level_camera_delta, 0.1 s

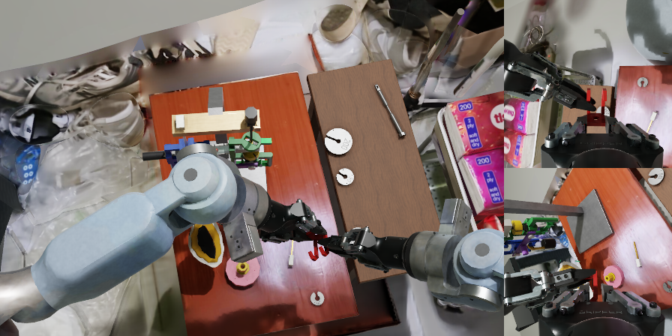R 124 1127 217, -68 70 22, 63 71 -30, 17. L 110 1133 235, 61 79 -5, -78 57 -26, 26. Camera 1352, 0 95 30, 100 0 0

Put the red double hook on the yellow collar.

R504496498500500500501 L498502500498498498474
